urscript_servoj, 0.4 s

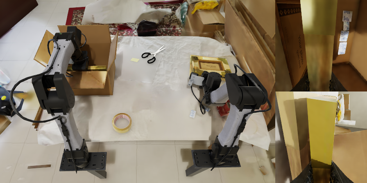R joints -2 114 36 58 8 -87, 466 -355 60, 93 -19 -32, 32 -6 95, 19. L joints 2 114 110 -72 1 -87, 436 323 167, 24 -1 -97, 97 -2 24, 19. Camera -162 49 844, 55 0 -84, -2 -100 -1
servoj([-0.0334, 1.9813, 0.6368, 1.0159, 0.1455, -1.5156]) # right
rq_move(202) # right
servoj([0.0316, 1.9917, 1.9216, -1.2545, 0.0199, -1.5231]) # left
rq_move(204) # left

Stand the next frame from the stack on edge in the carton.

servoj([-0.0331, 1.8975, 0.6214, 1.0324, 0.1467, -1.5133]) # right
rq_move(255) # right
servoj([0.0336, 1.9964, 1.9067, -1.2355, 0.0226, -1.5198]) # left
rq_move(255) # left
